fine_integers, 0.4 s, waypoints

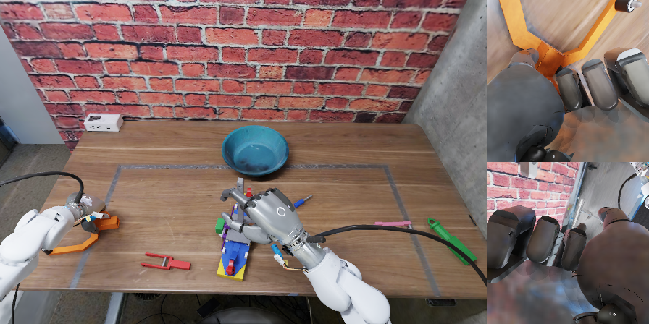R 405 57 322, 38 87 -31, -60 -3 -80, 26, tips -19 -138 247, -16 -172 247, -3 -137 150, 18 -140 143, 34 -151 127. L 516 491 28, -4 26 -96, 98 18 1, 26, tips -45 148 237, -44 183 237, -19 146 142, 0 150 131, 19 159 122. Camera 41 8 890, 66 1 -75, 2 -100 0
40525,5702,32163,-16668,8872,1100,2587,-1914,-13817,24658,-1643,-17168,24677,-334,-13708,15010,1823,-14026,14279,3426,-15143,12662,51592,49121,2836,-18778,-22496,-2597,2553,-4467,14844,23660,-4435,18251,23669,-1908,14577,14193,0,15006,13134,1892,15883,12211

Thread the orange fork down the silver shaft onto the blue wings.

40524,5699,32156,-16661,8848,1109,2786,-1883,-13903,24625,-1636,-17146,24669,-340,-13717,15000,1823,-14026,14279,3425,-15145,12661,51518,46419,9685,-19748,-22972,-1108,0,-4467,14844,23660,-4423,18223,23661,-1908,14577,14193,-2,15009,13130,1892,15884,12211
